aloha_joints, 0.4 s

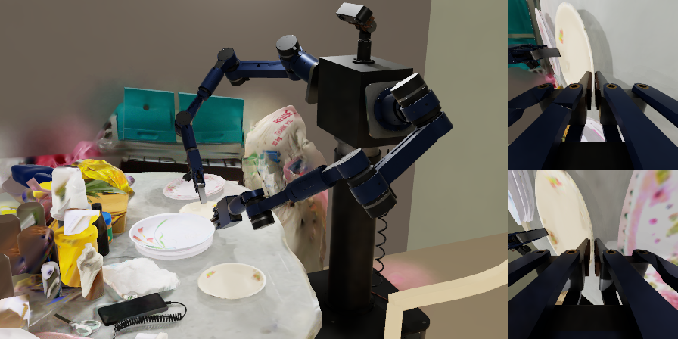R joints 150 -36 80 -31 42 0, 442 -209 26, -3 67 -74, -11 -74 -66, 5. L joints 29 63 -73 22 -17 8, 458 -19 25, 13 -80 -59, 0 59 -81, 4. Camera 935 1678 851, -32 -88 -34, -94 34 0
[0.500, 1.104, -1.274, 0.381, -0.290, 0.137, 0.05, 2.622, -0.625, 1.395, -0.543, 0.736, 0.000, 0.06]

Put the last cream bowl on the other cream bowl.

[0.479, 1.066, -1.320, 0.422, -0.285, 0.078, 0.00, 2.652, -0.605, 1.421, -0.559, 0.748, 0.026, 0.00]
